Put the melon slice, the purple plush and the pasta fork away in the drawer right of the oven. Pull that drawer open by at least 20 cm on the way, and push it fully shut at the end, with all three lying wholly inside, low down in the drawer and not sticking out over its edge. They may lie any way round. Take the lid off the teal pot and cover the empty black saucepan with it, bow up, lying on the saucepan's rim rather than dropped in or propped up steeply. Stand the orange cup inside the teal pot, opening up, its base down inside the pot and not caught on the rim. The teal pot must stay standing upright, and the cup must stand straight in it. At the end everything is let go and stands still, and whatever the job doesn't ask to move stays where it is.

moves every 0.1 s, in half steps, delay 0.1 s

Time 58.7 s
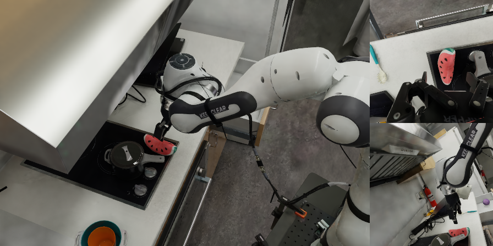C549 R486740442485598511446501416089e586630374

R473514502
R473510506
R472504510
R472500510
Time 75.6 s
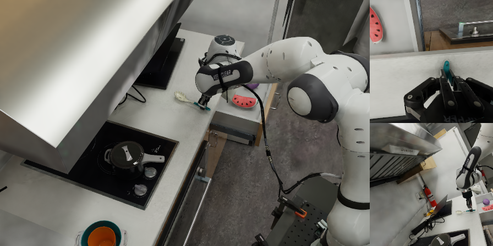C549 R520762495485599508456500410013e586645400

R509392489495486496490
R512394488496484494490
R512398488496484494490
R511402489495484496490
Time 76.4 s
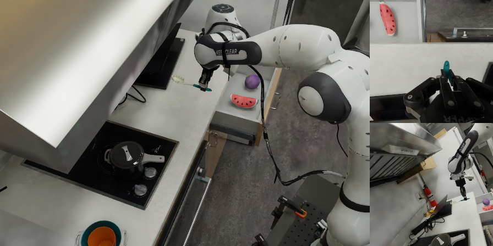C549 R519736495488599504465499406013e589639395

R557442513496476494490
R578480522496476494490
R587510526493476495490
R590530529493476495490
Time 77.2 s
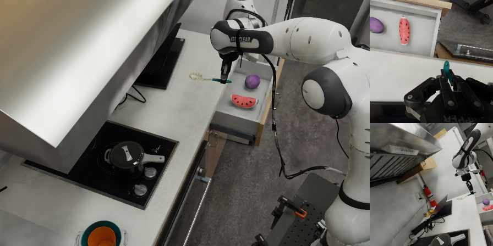C549 R540736503494600498480497402013e594640399

R582542533497478497490
R580542536497478497490
R577540539498478499490
R575540543498478499490
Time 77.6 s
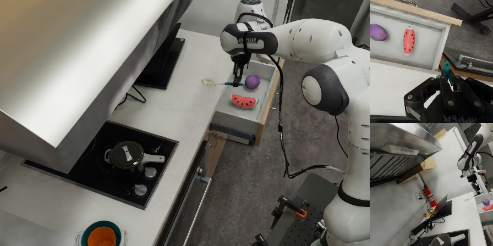C549 R553745508497600495487495401013e596643403

R577542544498478499490
R576544545499478497490
R576544545499478497490
R566552543499480497490
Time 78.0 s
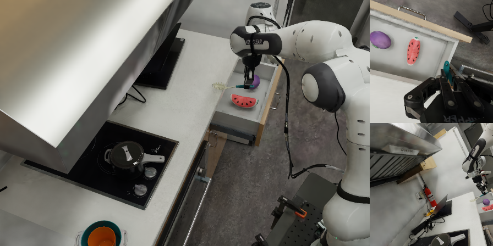C549 R565752513499600493495493400013e598647408

R559558540498480499490
R541564532500484500490
R528568527501488503490
R514572519503492503490
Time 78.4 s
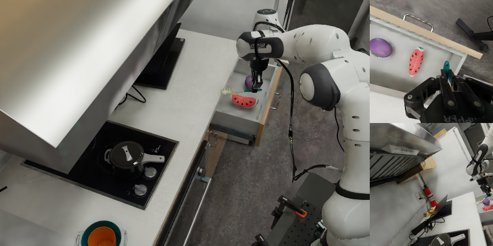C549 R574762517502600491501491400013e600653414

R505574515503492503490
R498576510503492503490
R497574507501494503490
R497572507501494503490
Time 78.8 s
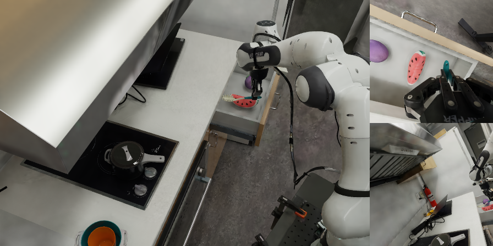C549 R576775518502600491502491400013e599658418

R497570507503494503490
R496570509503494503490
R495572511503494503490
R493570510503494503490
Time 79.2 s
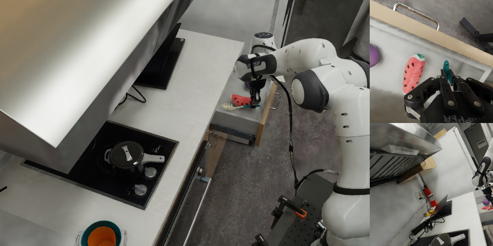C549 R576787518502600491502491400013e598664421

R493566512503494503490
R493554512502494505490
R493544512502494505490
R495522513502494505490
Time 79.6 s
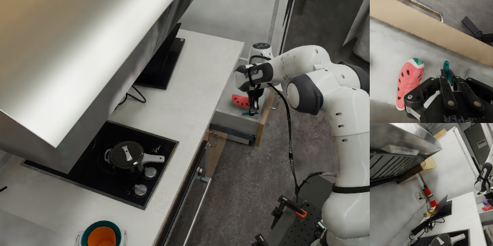C549 R576799517502600491502491400013e598670424

R495506513502494505490
R495494513502494505514
R495488511502494505513
R494490508502494505513
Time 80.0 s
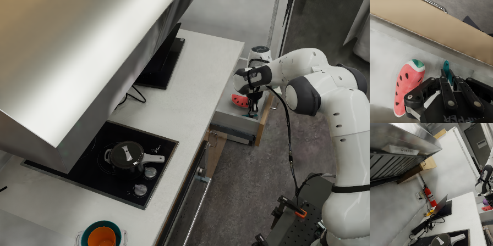C549 R576802518502600492502492400017e597673425

R495492507500496504506
R497494503
hold
hold
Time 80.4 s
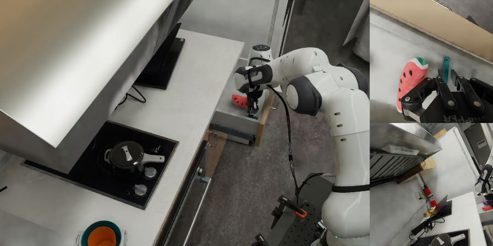C549 R576801519501600493505492400026e598673425

R500500496
R498500495
R500500496
R500500496
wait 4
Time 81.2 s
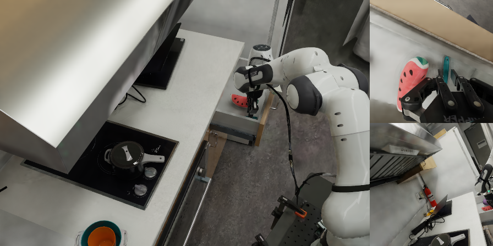C549 R575801519500600492505492400026e598672425

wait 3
R501474498
R501448498
R501400498502508501500
R501358498505514504500
R507334494506522507474
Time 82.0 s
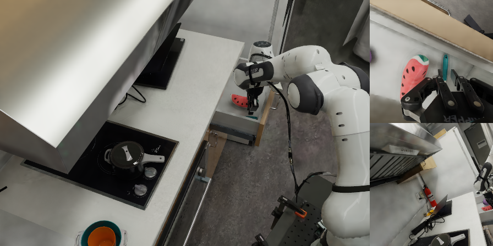C549 R575795520499600493504493400026e599669423

R515324489506528507474
R546350489506532507477
R571380491505536509486
R613430500505538509500
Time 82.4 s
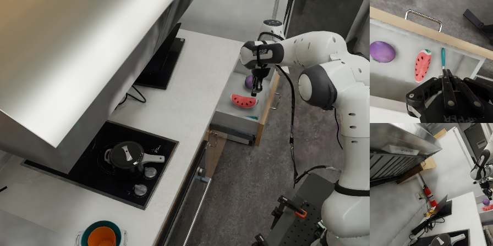C549 R577770522494600497494496400002e602657417

R644470509505540509500
R660510518507540509500
R663536526509538510500
R637568526508528508500
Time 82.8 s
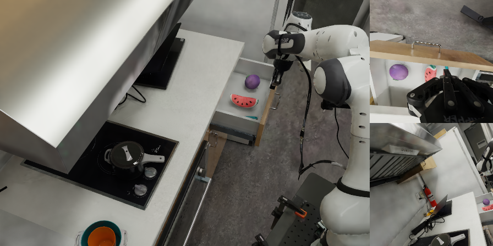C549 R598765524488599500475497403000e610652415

R610594527508520506500
R563620525506512502500
R527638523506506501500
R501630522
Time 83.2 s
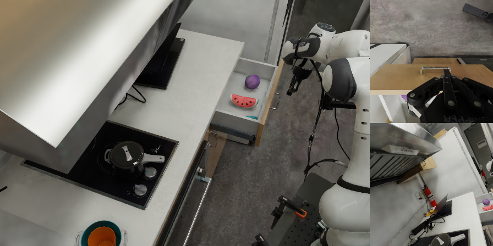C549 R615777525485599503464497407000e617656418

R492616525
R491586527
R494562530
R498534530
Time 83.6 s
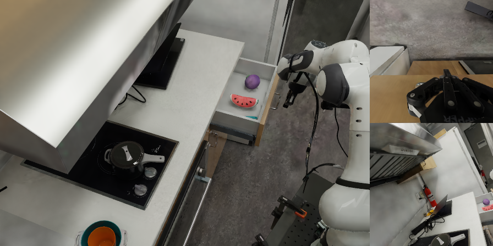C549 R615795525485599503464497407000e617665424

R498514530
R491504531506500501500
R482500532506500502500
R473502532507500503500
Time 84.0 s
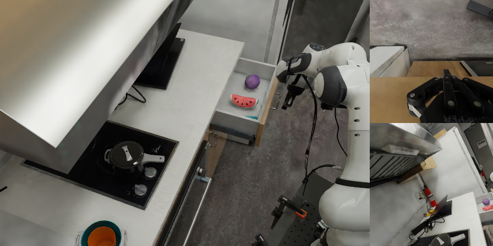C549 R614797526485599504464498407000e617668425

R468504530507500505500
R457506534506500507500
R449506539508502508500
R424504550509502510500
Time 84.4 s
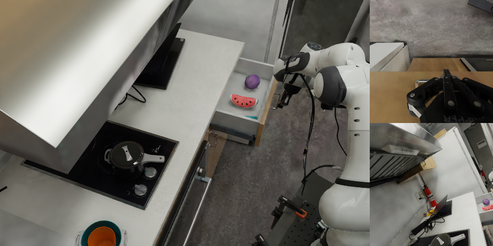C549 R610797528483598504465498407000e617668425

R394502561511502515500
R370500571511502520500
R355500575513502521500
R352498576513504521500
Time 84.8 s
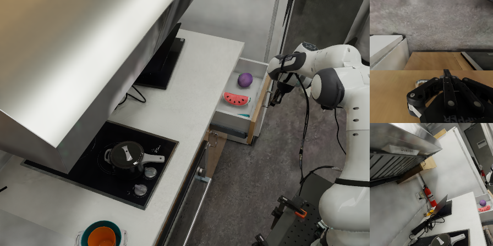C549 R599798532476597507465498406000e615672427

R352498576513504521500
R355498575513506521500
R357496576512506523500
R367496574511506520500
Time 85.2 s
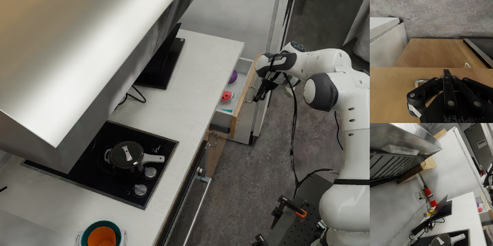C549 R581798539467594510467498406000e612679429

R374496572511508520500
R389496566510508517500
R400494562509508515500
R420494555506506511500
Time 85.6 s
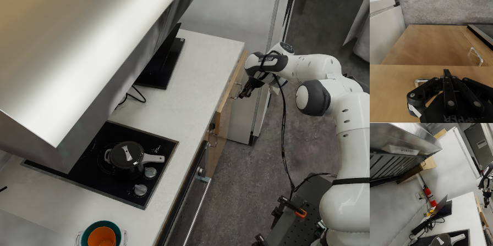C549 R565798545459590513467499406000e608687431

R434494548506506507500
R450494542504506506500
R458494537503506503500
R470494531501506503500
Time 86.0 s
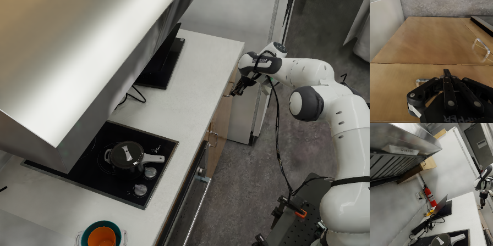C549 R557798548457589515467499406000e606693431

R474492526502506501500
R492490518504506502500
R509488508504506500500
R509488508504506500500
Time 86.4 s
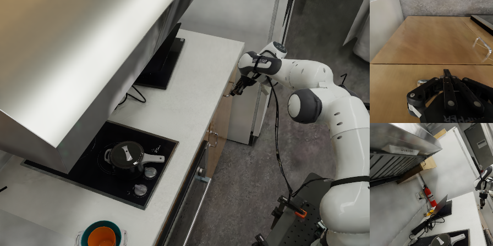C549 R557798549456589514466499406000e605695432

R508490506
R504492502
R503492499
R501494498
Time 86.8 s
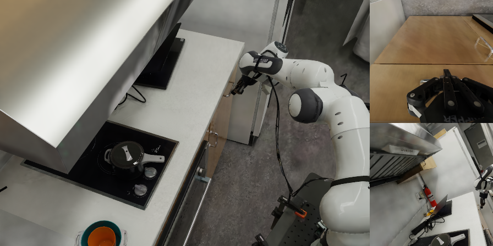C549 R558798550456588516465499406000e606695432

R501494498
R501494498
R501494498
R501496498
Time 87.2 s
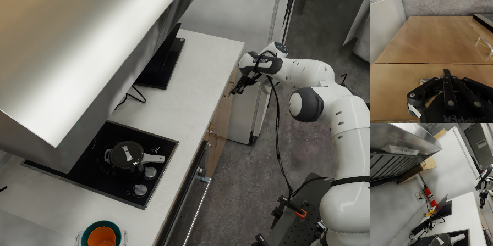C549 R558797550456588517464500407000e606694432

hold
hold
hold
hold
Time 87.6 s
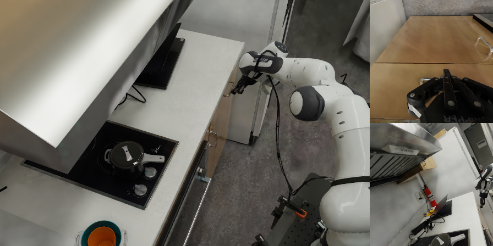C549 R558797550456588517464500407000e606693431

hold
R525494493500500500540
R548488484500500500540
R578460470500500500540
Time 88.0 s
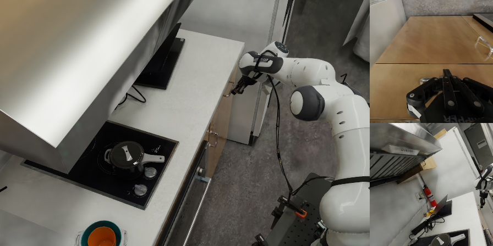C549 R559797550457588517463500407007e607691431

R595432460500496500540
R588412457500494500540
R571404456500494500540
R547420457500494500540
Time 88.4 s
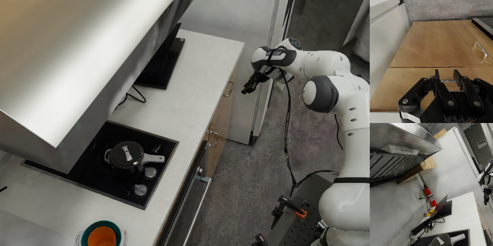C549 R572789548457588519461501408043e613681430

R528440460498492499540
R512468466498492499532
R505486474498492499523
R501498483497492501514
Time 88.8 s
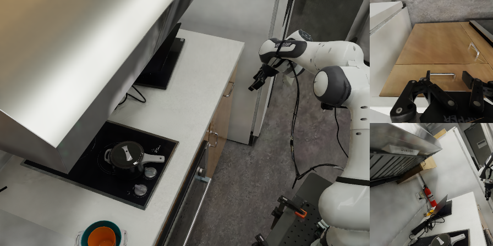C549 R577779545458589519461501408079e617671426

R500502489499492502505
R502502494499494502500
R502500494499494502500
R502498496
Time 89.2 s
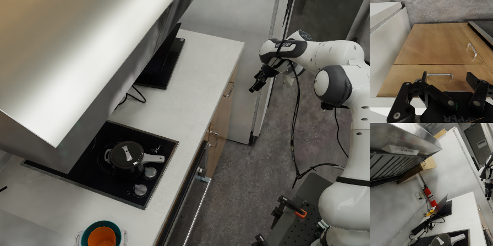C549 R577779543457589518462500407089e617669426

hold
hold
hold
hold
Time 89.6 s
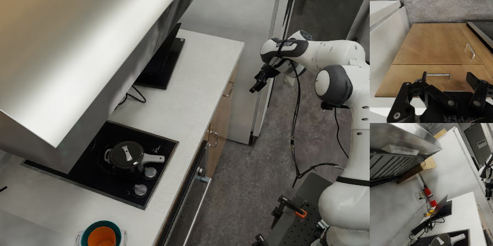C549 R577779543457588517464500407089e617669426

hold
hold
hold
hold
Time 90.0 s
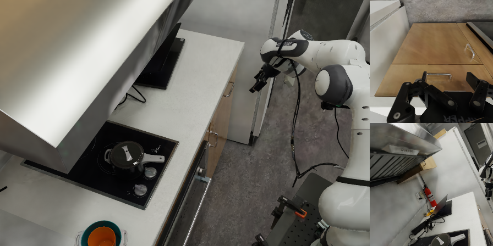C549 R577779542456588517464500407089e617669426

hold
hold
hold
hold
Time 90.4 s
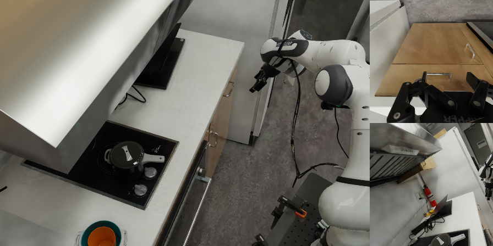C549 R577779543456588517464500407089e617669426

hold
hold
hold
hold
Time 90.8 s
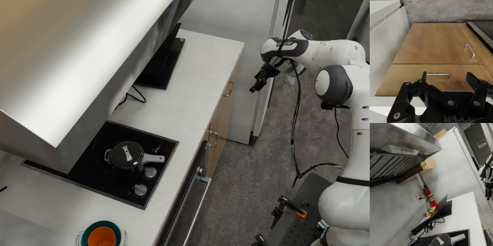C549 R577779543456588517464500407089e617669426

done
